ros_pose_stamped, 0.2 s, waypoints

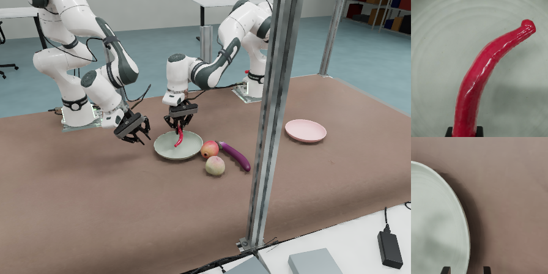R 432 -243 100, -8 47 -88, 14 -87 -48, 30. L 371 -80 75, -2 -2 -100, 7 -100 2, 20. Camera 1473 -339 775, -79 28 -55, 33 94 0
right_pose: {position: {x: 0.4325, y: -0.2431, z: 0.1004}, orientation: {x: -0.966, y: -0.077, z: 0.022, w: 0.247}}
right_gripper: {position: 0.0304}
left_pose: {position: {x: 0.3711, y: -0.0797, z: 0.0750}, orientation: {x: 0.999, y: 0.037, z: -0.010, w: 0.010}}
left_gripper: {position: 0.0199}

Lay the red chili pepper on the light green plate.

right_gripper: {position: 0.0299}
left_pose: {position: {x: 0.3929, y: -0.0815, z: 0.0394}, orientation: {x: 0.999, y: 0.047, z: -0.003, w: -0.003}}
left_gripper: {position: 0.0003}
